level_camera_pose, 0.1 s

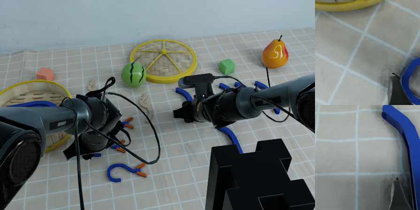R 101 633 611, -13 72 68, 98 0 19, 35. L -157 628 474, -23 92 31, 79 -1 61, 28. Camera 647, 0 71 71, 100 0 0
R525658403487572568598500519035 L461657368477592531579499561028

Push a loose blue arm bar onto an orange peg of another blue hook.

L460658368476593529578500562028
